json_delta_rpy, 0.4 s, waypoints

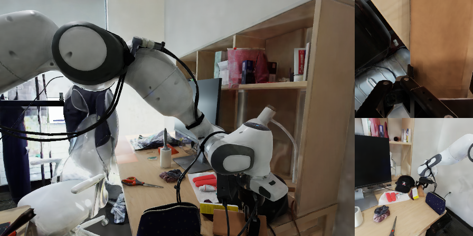R 714 -192 14, 9 9 -99, 71 69 12, 65. Camera 239 -495 441, 55 82 -14, 83 -55 1

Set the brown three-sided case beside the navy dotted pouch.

{"arm": {"position": {"x": -9.1, "y": -10.0, "z": 19.0}, "grip": 0.27}}
